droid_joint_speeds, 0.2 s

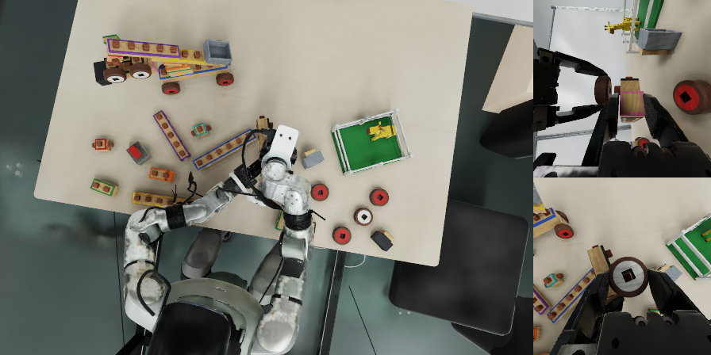R joints -76 -13 5 28 94 68 -80, 413 -50 148, 64 3 -77, -4 -100 -7, 51. L joints -50 35 -62 -5 37 25 -2, 372 -33 104, 78 -61 -13, -11 7 -99, 31. Camera 268 -50 935, 7 1 -100, 25 -97 0

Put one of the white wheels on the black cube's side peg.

[0.01, -0.01, 0.02, 0.03, -0.03, 0.00, 0.04, 0.87, 0.00, 0.00, 0.00, 0.00, 0.00, 0.00, 0.00, 1.00]
